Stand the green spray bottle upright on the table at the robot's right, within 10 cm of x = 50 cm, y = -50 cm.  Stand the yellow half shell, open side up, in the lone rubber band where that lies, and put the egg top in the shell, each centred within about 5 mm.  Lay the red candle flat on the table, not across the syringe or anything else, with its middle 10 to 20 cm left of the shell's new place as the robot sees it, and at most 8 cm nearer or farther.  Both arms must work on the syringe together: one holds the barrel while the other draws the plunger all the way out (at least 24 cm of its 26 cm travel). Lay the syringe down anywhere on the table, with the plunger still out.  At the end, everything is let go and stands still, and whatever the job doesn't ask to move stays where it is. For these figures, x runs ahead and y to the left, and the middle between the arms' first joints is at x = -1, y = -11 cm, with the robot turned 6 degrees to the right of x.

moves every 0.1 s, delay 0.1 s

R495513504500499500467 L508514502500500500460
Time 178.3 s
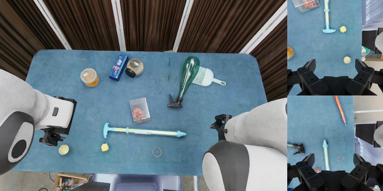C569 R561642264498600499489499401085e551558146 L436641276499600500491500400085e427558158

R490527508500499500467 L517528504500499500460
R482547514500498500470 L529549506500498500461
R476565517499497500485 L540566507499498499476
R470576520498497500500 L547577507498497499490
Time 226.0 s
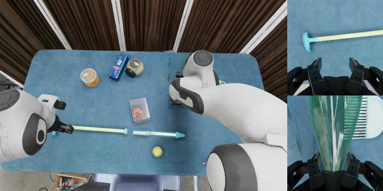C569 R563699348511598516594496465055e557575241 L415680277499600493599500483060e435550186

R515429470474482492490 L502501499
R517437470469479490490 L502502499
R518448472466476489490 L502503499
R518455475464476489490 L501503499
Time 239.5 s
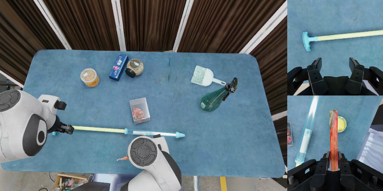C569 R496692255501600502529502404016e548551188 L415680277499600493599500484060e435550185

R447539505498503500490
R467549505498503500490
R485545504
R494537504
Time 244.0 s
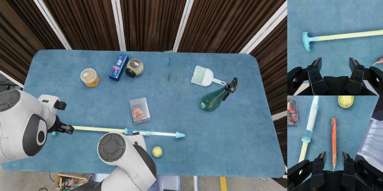C569 R482687256500600500526500403036e545551190 L415680277499600493599500484060e435550185

R499501501
R498501501
R499501501
R499501501
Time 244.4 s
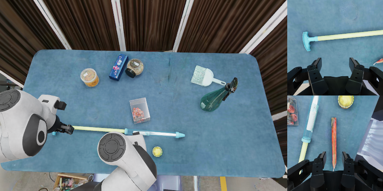C569 R482687256500600500526500403036e545551190 L415680277499600493599500484060e435550185

R499501501
R499501501
R499501501
R499501501
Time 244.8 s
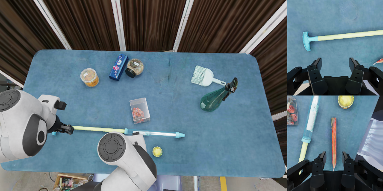C569 R482687256500600500526500403036e545551190 L415680277499600493599500484060e435550185

R499501501
R499501501
R499501501
R499501501
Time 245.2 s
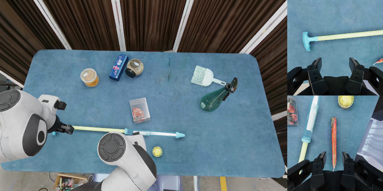C569 R482687256500600500526500403036e545551190 L415680277499600493599500484060e435550185

R499501501
R499501501
R499501501
R499501501
done
